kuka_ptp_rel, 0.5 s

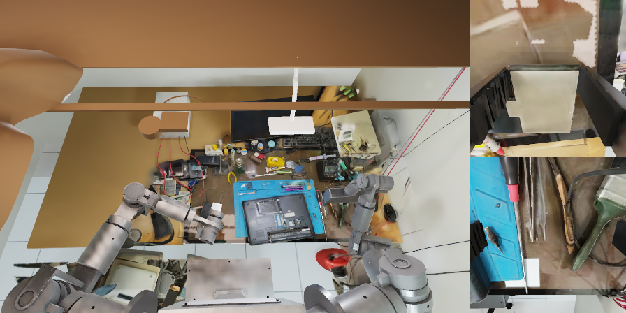R joints 120 -60 -71 -103 10 140 -8, 409 -534 90, -1 -2 -100, 1 -100 2, 96. L joints 15 90 19 -90 -79 86 -9, 315 92 36, 3 14 -99, -98 21 0, 51. Camera 69 5 1269, 46 -3 -89, -3 -100 2

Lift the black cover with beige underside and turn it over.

L: PTP_REL {A1 0.53, A2 1.28, A3 0.65, A4 3.41, A5 0.82, A6 -3.05, A7 6.88}
L: GRIP(47.5)
